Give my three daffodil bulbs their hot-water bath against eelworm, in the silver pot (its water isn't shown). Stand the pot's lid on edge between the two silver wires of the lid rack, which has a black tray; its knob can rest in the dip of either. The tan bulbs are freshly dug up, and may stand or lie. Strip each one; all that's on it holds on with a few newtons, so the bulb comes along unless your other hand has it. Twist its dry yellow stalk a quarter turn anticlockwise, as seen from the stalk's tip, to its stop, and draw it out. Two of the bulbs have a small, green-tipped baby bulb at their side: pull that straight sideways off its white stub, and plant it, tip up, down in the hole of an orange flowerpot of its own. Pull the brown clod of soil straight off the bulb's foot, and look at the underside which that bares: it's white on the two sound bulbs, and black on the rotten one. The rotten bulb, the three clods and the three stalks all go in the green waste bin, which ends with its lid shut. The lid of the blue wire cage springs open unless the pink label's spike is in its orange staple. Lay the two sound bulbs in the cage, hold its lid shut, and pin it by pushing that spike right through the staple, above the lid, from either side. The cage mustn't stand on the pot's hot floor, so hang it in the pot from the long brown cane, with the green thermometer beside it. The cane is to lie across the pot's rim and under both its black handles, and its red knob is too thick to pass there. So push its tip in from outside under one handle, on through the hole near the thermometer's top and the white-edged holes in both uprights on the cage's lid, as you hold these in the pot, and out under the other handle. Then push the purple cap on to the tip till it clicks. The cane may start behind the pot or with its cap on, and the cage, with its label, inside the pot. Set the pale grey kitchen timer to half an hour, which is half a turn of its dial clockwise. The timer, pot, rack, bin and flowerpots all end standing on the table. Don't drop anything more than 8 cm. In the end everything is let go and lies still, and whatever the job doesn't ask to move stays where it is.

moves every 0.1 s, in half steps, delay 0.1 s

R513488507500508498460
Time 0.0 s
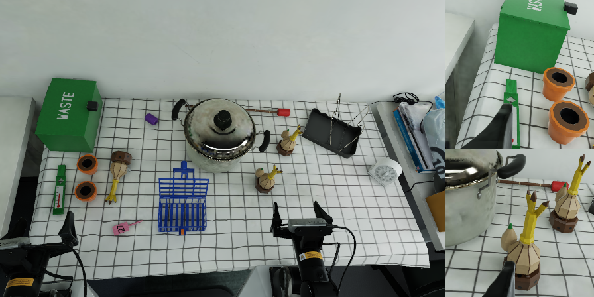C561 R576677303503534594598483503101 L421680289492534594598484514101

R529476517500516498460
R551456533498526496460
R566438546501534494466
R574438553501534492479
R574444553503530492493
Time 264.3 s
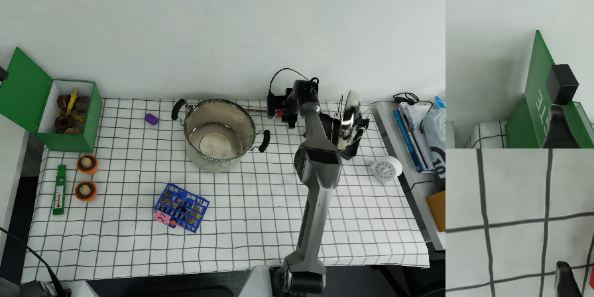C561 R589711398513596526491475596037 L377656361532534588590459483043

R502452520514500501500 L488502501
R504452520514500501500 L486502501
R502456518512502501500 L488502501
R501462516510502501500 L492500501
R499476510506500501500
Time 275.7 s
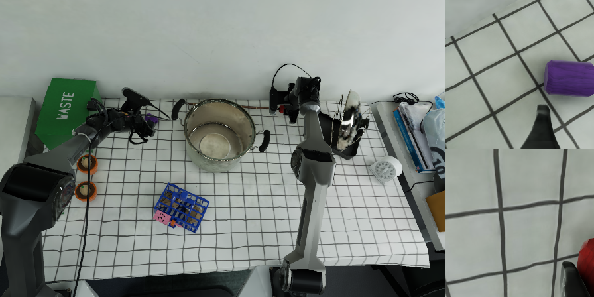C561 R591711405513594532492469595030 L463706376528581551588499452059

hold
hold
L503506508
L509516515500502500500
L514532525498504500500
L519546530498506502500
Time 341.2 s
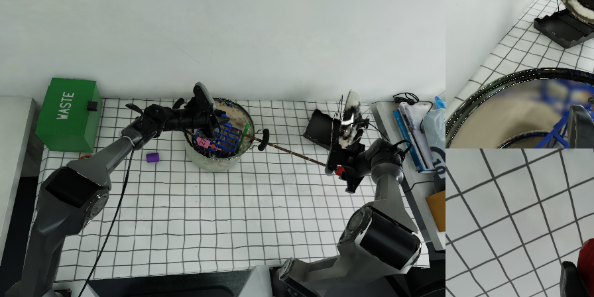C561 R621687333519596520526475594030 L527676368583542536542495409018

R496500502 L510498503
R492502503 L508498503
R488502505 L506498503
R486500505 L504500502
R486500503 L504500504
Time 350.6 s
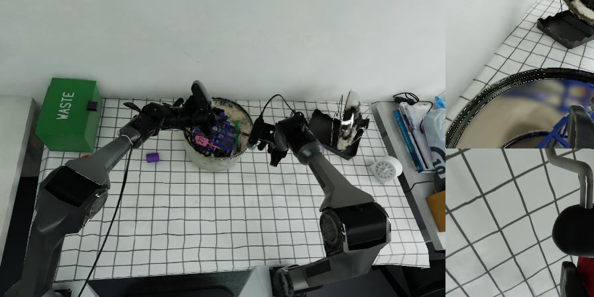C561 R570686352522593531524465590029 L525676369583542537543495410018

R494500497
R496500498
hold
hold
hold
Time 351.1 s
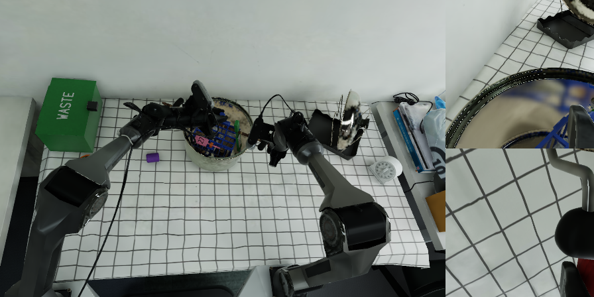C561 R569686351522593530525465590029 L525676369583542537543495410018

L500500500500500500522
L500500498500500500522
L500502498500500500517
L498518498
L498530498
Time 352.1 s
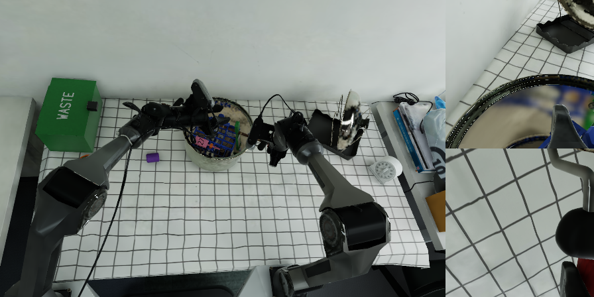C561 R569686351522593530524465590029 L525675368583541537543495410039

L436474474502500502500
L425468465503504510500
L423478457504508520500
L449488465502508518500
L458500454500512526500
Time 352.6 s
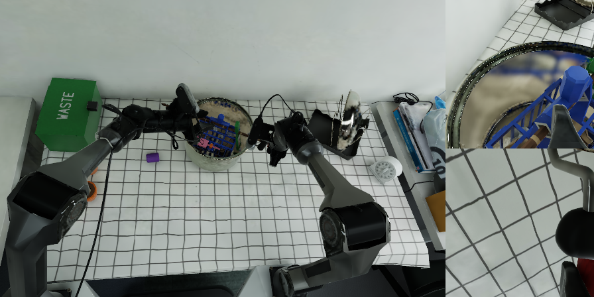C561 R569686351522593530524465590029 L513674362580548536541499409039

L461508442499514532500
L451516437500512540500
L447522441500510544500
L438536456498506548500
L433546468498502548500
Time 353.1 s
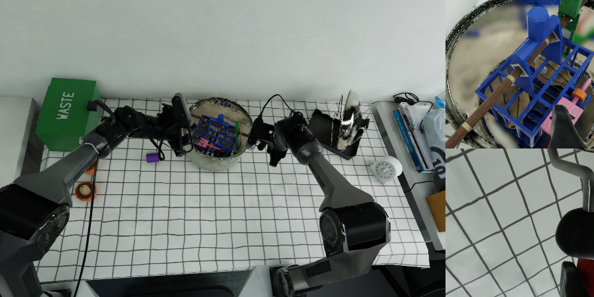C561 R569686351522593530524465590029 L504676352568567530532509406039

L429554482496500546500
L426554492496498542500
L436544496495498534500
L434546500493498530500
L430552502491498531500
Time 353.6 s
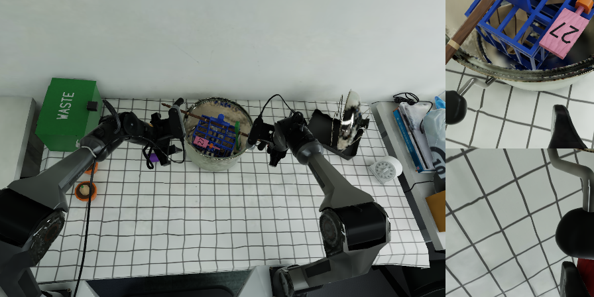C561 R569686351522593530524465590029 L491686348547584527526516405039

L427558504491498531500
L428560502489498529500
L434554502488500527500
L442548501488500523500
L450540500490500519500
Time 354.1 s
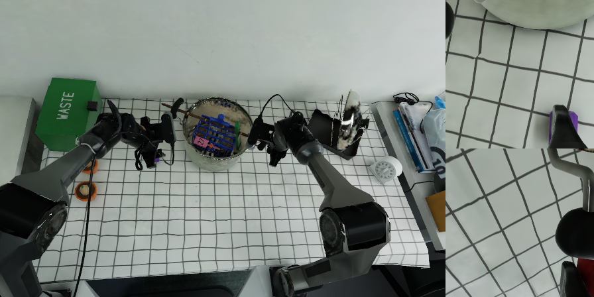C561 R569686351522593530524465590029 L479696348530593521522515404039

L460526502495498516500
L465520505495498512500
L470518503495498510500
L472516504495498510500
L474512504495498510500
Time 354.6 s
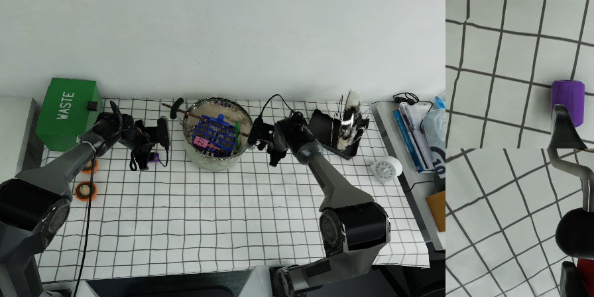C561 R569686351522593530524465590029 L473701347522596517519513403039

L476512504495498508500
L474512504497498508500
L476510504497498508500
L482508504497498506500
L486506503
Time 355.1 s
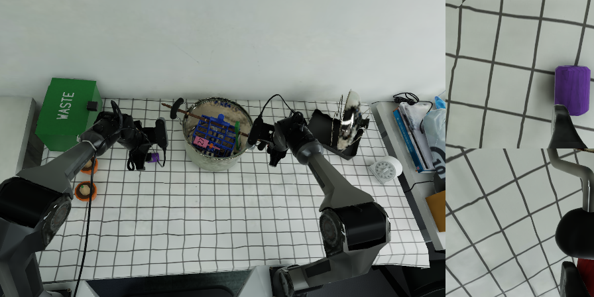C561 R569686351522593530524465590029 L470703348518597516518512402039

L488502505
L488500505
L490500505
L492502505
L496502504
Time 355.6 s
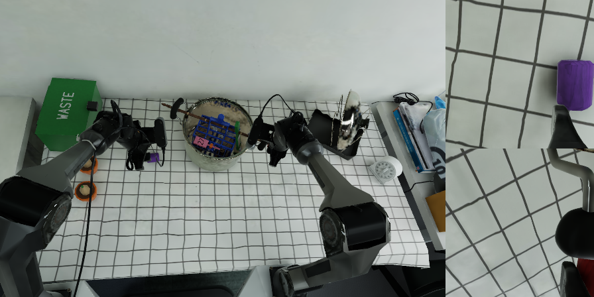C561 R569686351522593530524465590029 L469703348517597515519512402039

hold
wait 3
L504510500
L508520503
L514536505
L518548506500498498500
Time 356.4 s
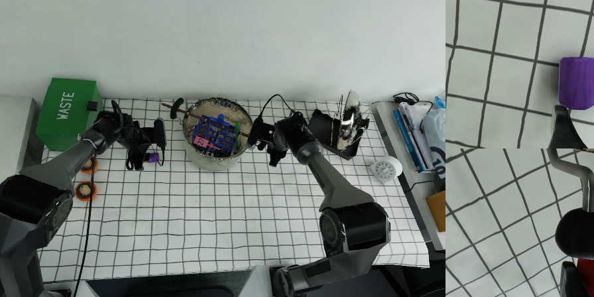C561 R569686351522593530525465590029 L469705348517598514519511402039

L519548510
L522544506
L520536502
L520528500502498498500
L516522497
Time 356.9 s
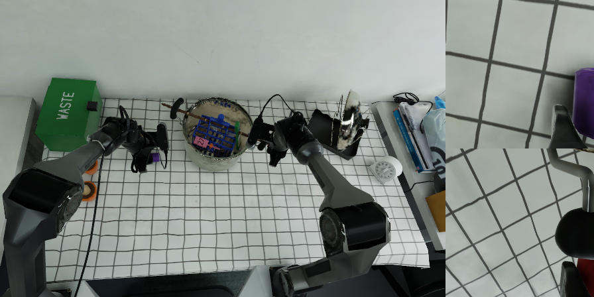C561 R569686351522593530525465590029 L470714350516598514520511403039

L514516497
L512512497
L510508497
L510506495
L510504497
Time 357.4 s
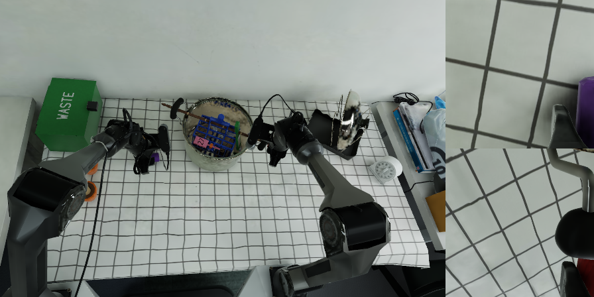C561 R569686351522593530525465590029 L471716350516598515521512403039

L510502497500498498461
L510504495500498498461
L508504497500500498471
L504502496500500498471
L504502496498500498471
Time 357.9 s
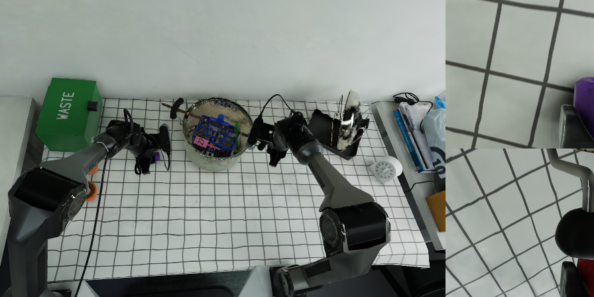C561 R569686351522593530525465590029 L472716350516597516522512403029

L503494494
L501484494
L494466501502504502490
L489446509506506503490
L479418530516512505490
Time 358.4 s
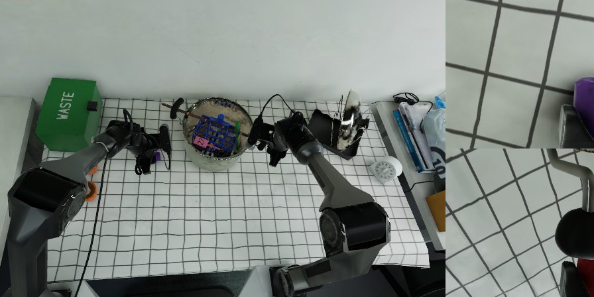C561 R569686351522593530525465590029 L472715350517597515522512403029

L469398552527516508490
L463382575537522511490
L456374588541522514490
L461376603543524514490
L466380609543526512490
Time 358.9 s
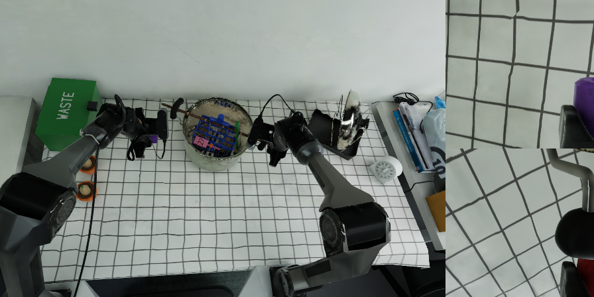C561 R569686351522593530525465590029 L470697361516594530509529405029

L475408606536528507490
L479440597526526504490
L483468575516522503490
L485486561508528499490
L481494551506532497490
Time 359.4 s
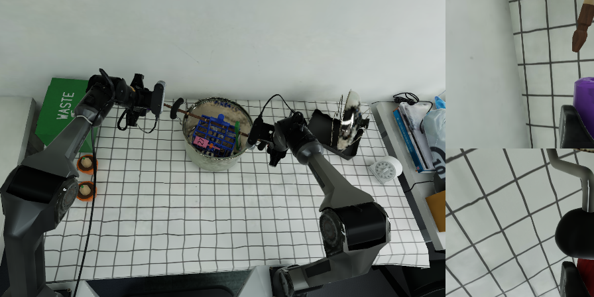C561 R569686351522593530525465590029 L468683381521586546491549413029

L481494534504526496490
L486500521502526496490
L495502514502526496490
L505498508502522498490
L508494503502514500490
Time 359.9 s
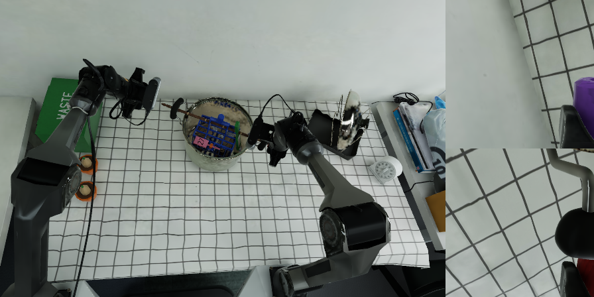C561 R569686351522593530525465590029 L468686387532585542477550417029

L508490501502508500490
L510488499502506498490
L512486497
L516486495
L512488497
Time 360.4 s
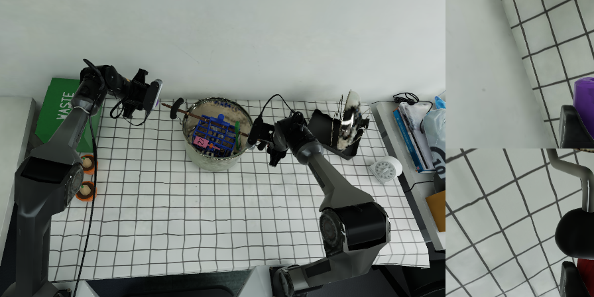C561 R569686351522593530525465590029 L470687387535585541473550418029

L506488499
L500488500
L496486502
L496486504
L496484504
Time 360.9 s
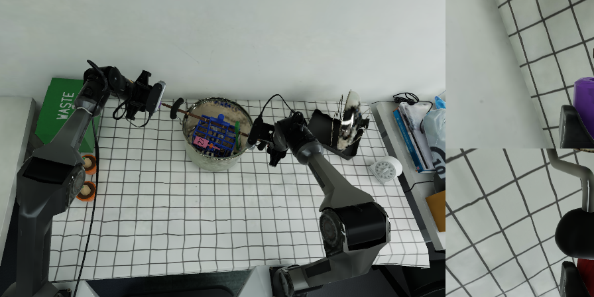C561 R569686351522593530525465590029 L472687386535585540472550418029

L496484504
L496484504
L496486504
L498486504
L498490502
L498492500
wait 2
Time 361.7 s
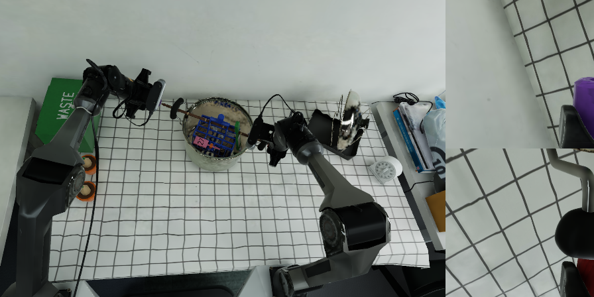C561 R569686351522593530525465590029 L472686387536584541472551419029

hold
hold
hold
L502500498502498502490
L504500496
L512502495500496502490
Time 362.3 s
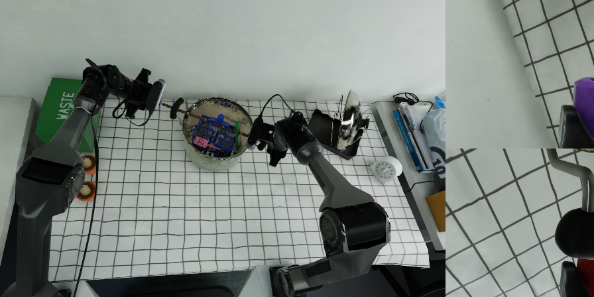C561 R569686351522593530525465590029 L472685386536584541473551419029

L516506495
L525510494
L527510492
L527510492
L527508494
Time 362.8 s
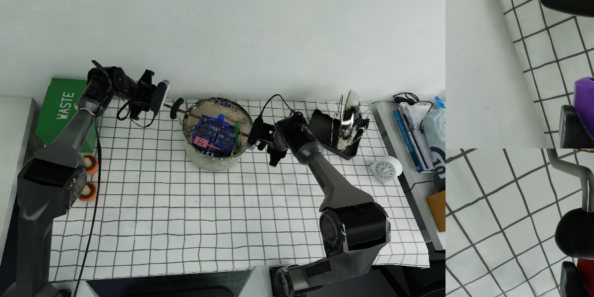C561 R569686351522593530525465590029 L476685385535585541474550418029

L523508494
L525508494
R496500500502500500490 L527506492502502498490
R494500501 L531506491
R490498503502498502490 L537506489500506496490
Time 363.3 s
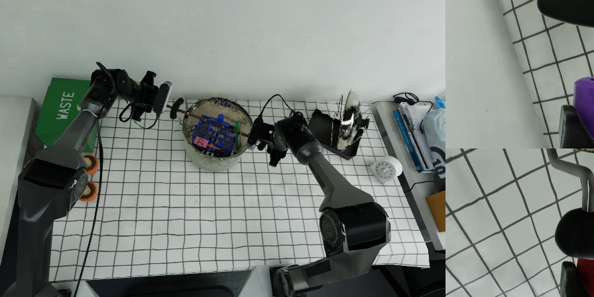C561 R569686351522593530525465590029 L476685385533585542475551418029

R486498503502498504490 L545506486498508496490
R484498503 L548506484498508496490
R484496505 L550506482498508496490
R484498505 L550506482498508496490
R484498505 L550506482498508496490
R486498503 L543506486498508496490
R490498501 L539506487498506496490
R492498501500500502490 L531506491
R496500500 L527506492500504498490
R498500500 L523506494
R500500500500500500490 L518506496
R502500498 L514508497500502500490
L516508497
L516506495
L516506497
L516508497
L516508495
L516506495
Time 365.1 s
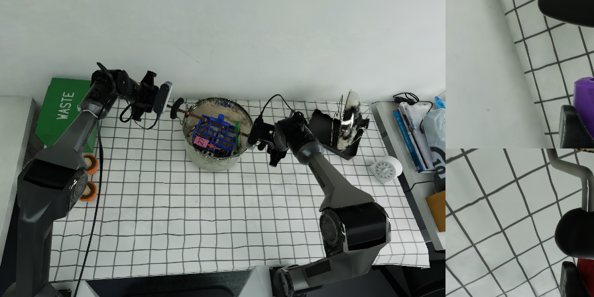C561 R569686351522593530525465590029 L476685385533584543475552418029

L514506495
L510506495
L508506495
L508506495
L507506495
L506504497
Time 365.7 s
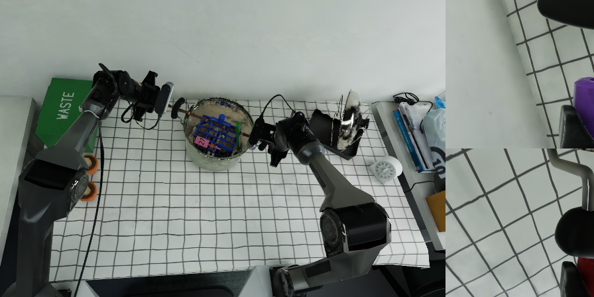C561 R570686351522593530526465590029 L477685385533584543475552419029

L504504496
L494504499
L488504503
L488504503
L490502503
R498500500500500500518 L490502501498500500517
R498500500500500500518 L490502501498500500517
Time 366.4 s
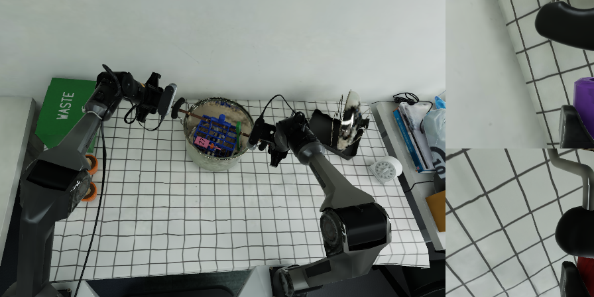C561 R570686351522593529525465590032 L479685384534584543474552419031

R498500500500500500514 L490502503500500500514
R507494507502506500500 L485496509
R509494507502506500500 L483494513506498505500
R507494507502506500500 L487494511
R505494507502506500500 L487494509
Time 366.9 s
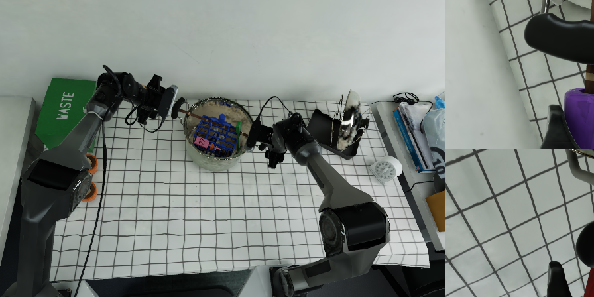C561 R568687350521593529522467592046 L481686383535585540473550418044

R502480500 L484482503
R497468494 L478470494
R491446483 L472448479
R486426477 L467432469
R484424477 L469436467
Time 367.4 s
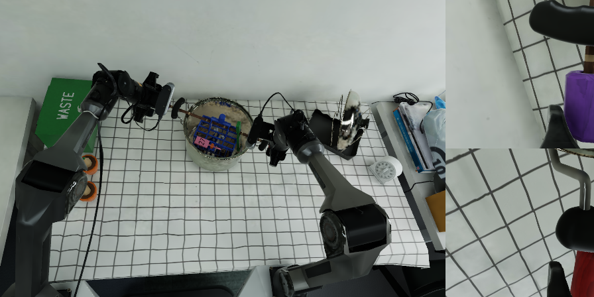C561 R568683349523593528525467591046 L477682382534584542474552418044

R484434478 L475448468
R489460485 L484472477
R493478491 L491488483
R494488495 L495498488
R494490497 L497500490
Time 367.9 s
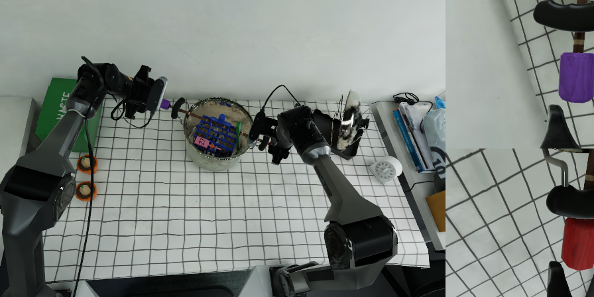C561 R567674346523593527526467591046 L474674379534583543474553419044

R494490497 L497498492
R496490500 L497496492
R498494500 L497496494
L496498496
hold
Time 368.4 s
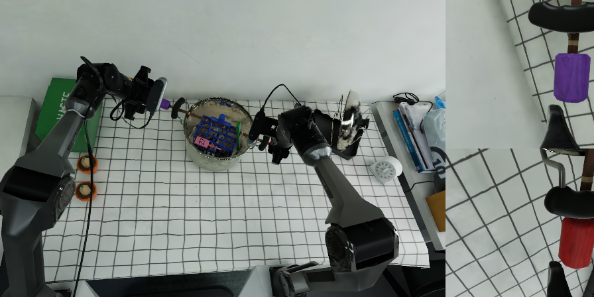C561 R566673346522593529525466591046 L474673378534584542474552419044

hold
hold
hold
hold
hold
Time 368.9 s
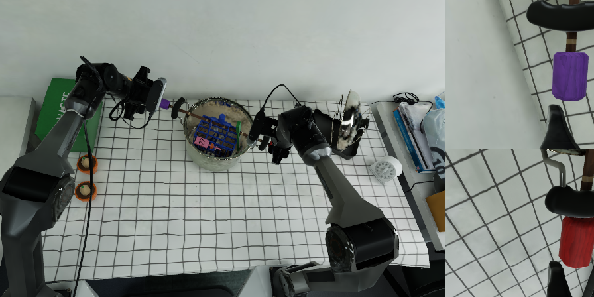C561 R566673346522593529525466591046 L473673378534584542473551418044

hold
hold
hold
hold
hold
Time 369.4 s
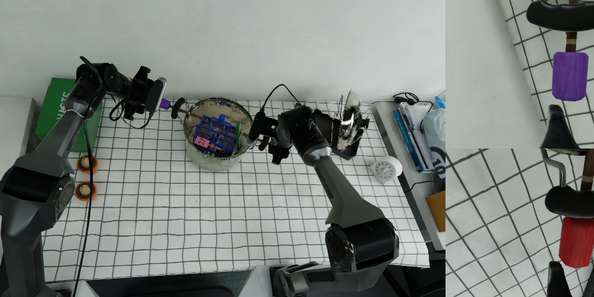C561 R566673346522593529525466591046 L473673378534584542473551418044

hold
hold
hold
hold
hold
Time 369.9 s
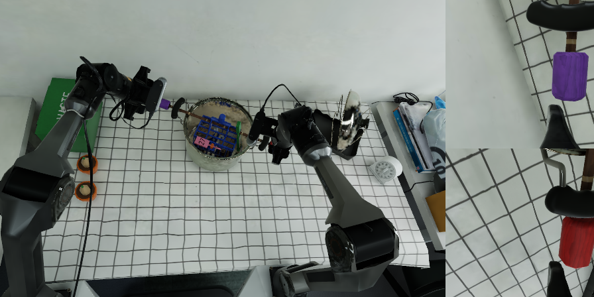C561 R566673346522593529525466591046 L473673378534584542473551418044

done
